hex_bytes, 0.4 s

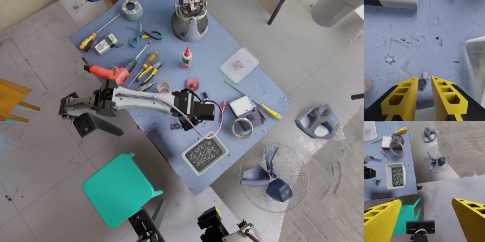R 123 599 -187, 39 88 26, 56 0 -83, 94. L 28 846 169, 9 100 -1, 42 -4 -91, 24. Camera 903, 0 98 20, 100 0 0

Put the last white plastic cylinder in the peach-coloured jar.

80080080080080080000076980E93285A751807C0B
